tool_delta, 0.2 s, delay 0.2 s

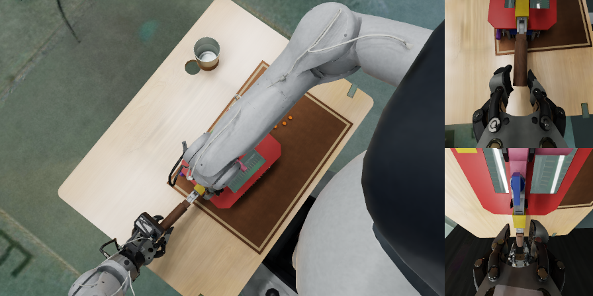R -47 989 80, -11 99 -9, 73 2 -68, 39. L -153 1016 -30, 49 63 60, 76 3 -65, 28. Camera 1109, 0 98 17, 100 0 0

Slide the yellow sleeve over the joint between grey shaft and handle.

R502499500500500500501 L490500507500510499472
